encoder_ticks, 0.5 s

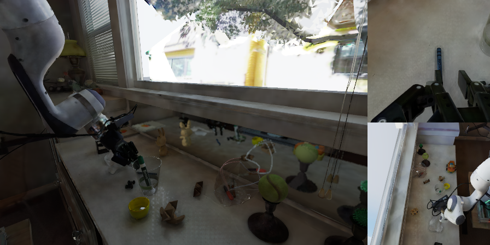R joints 16 12 15 -138 -70 130 -40, 479 146 46, 42 -51 -75, -78 -63 -1, 28. Camera 208 -444 396, 63 72 -28, 75 -66 -2
2233,2187,2222,479,1252,3529,1592,28

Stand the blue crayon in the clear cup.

2245,2209,2220,505,1247,3503,1593,27
